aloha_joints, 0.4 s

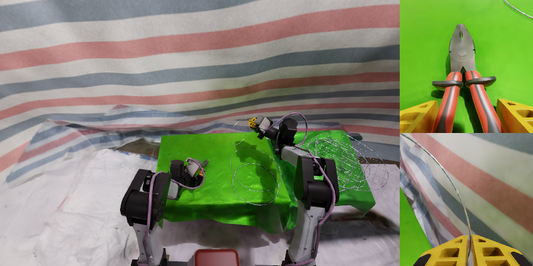R joints -6 128 87 39 -54 -37, 588 -155 191, 67 75 -2, 61 -53 58, 3. L joints -7 109 38 34 26 17, 407 103 0, 65 -53 -54, -62 -79 4, 52. Camera -54 67 790, 68 3 -73, 4 -100 -1
[-0.128, 1.911, 0.663, 0.597, 0.460, 0.288, 0.55, -0.101, 2.225, 1.519, 0.678, -0.943, -0.639, 0.03]

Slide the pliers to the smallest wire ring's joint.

[-0.112, 1.953, 0.649, 0.707, 0.483, 0.305, 0.12, -0.101, 2.225, 1.519, 0.678, -0.943, -0.639, 0.00]
